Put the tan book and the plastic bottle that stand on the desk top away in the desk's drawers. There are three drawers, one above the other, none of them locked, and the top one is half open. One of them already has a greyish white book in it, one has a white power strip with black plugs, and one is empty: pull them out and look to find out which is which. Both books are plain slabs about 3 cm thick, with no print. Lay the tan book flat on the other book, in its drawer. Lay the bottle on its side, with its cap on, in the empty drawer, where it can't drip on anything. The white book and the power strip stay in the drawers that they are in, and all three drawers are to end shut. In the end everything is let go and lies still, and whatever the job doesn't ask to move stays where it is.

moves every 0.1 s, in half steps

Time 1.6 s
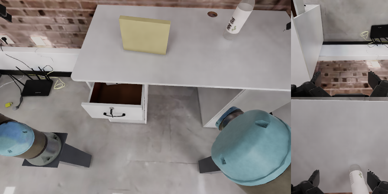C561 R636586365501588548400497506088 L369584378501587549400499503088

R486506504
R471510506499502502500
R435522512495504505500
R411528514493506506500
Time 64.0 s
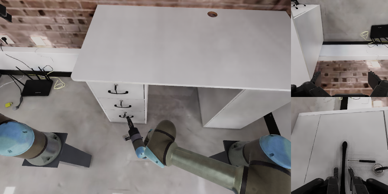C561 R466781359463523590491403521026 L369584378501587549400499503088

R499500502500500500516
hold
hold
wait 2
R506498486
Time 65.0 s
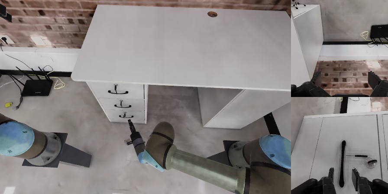C561 R471778349463523590490403521037 L369584378501587549400499503088

R534444412501500502536
R524448435501500502540
R516462454500500500537
R507480479500500500525
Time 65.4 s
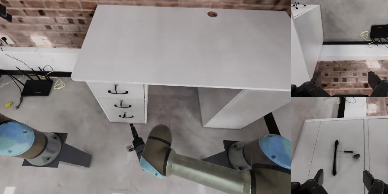C561 R476770338463523590491403521081 L369584378501587549400499503088

R501490489500500500512
hold
hold
hold
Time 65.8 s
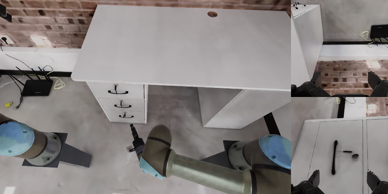C561 R476769337463523590491403521087 L369584378501587549400499503088

hold
hold
hold
hold
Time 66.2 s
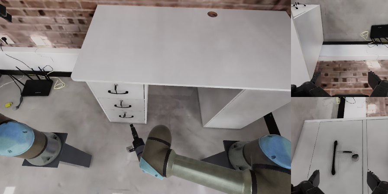C561 R476769337463523590491403521087 L369584378501587549400499503088

hold
hold
hold
hold
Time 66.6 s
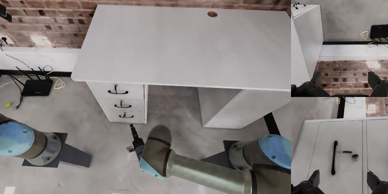C561 R476769337463523590491403521087 L369584378501587549400499503088

done
